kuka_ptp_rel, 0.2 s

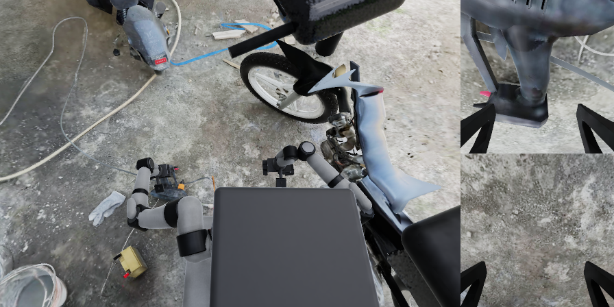R joints -28 63 -28 -125 -25 -53 -92, 358 -172 290, -1 0 -100, 0 100 0, 89. L joints -12 51 -10 -81 -114 -61 -13, 436 419 97, 23 4 -97, -20 98 0, 75. Camera -151 46 1407, 48 0 -88, 0 -100 0

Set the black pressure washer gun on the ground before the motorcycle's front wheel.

L: PTP_REL {A1 0.76, A2 -1.90, A3 -1.08, A4 1.46, A5 -2.11, A6 3.79, A7 0.20}
L: GRIP(76.5)
